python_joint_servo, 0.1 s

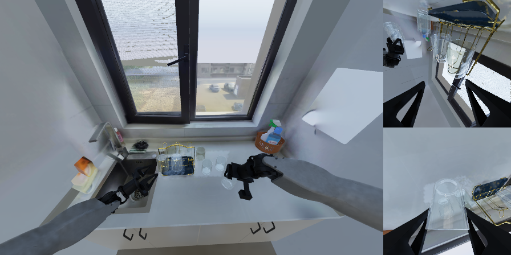R joints -49 -64 65 128 40 19 66, 460 -152 148, 33 24 -91, 7 96 28, 68. L joints -3 73 -35 -107 -105 31 -27, 494 269 140, 66 -74 12, 75 63 -21, 84. Torso joints -310. Base. Camera 152 60 674, 82 0 -58, 0 -100 0
right.servo_j([-0.849, -1.122, 1.138, 2.242, 0.700, 0.334, 1.160])
right.gripper.move(0.068)
left.servo_j([-0.048, 1.281, -0.612, -1.868, -1.825, 0.542, -0.476])
left.gripper.move(0.084)
torso.move(-0.310)
base.move(0.000, 0.000, 0.000)

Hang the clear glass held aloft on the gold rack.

right.servo_j([-0.834, -1.078, 1.064, 2.211, 0.601, 0.326, 1.156])
right.gripper.move(0.057)
left.servo_j([-0.076, 1.279, -0.613, -1.913, -1.719, 0.538, -0.503])
left.gripper.move(0.085)
